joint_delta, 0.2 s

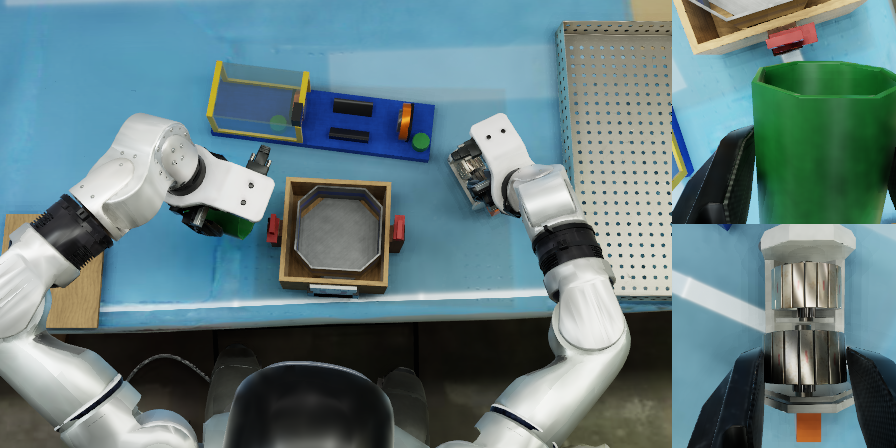R joints -84 -54 86 34 77 49 23, 378 -186 50, 33 22 -92, 54 -84 -1, 35. L joints -104 73 -91 -3 -36 21 -76, 276 130 162, -6 -26 -96, -97 24 0, 52. Camera 81 -17 955, 24 2 -97, 10 -99 0

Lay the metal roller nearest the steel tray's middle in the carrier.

R500501502505496498506465 L500500500500500500500489
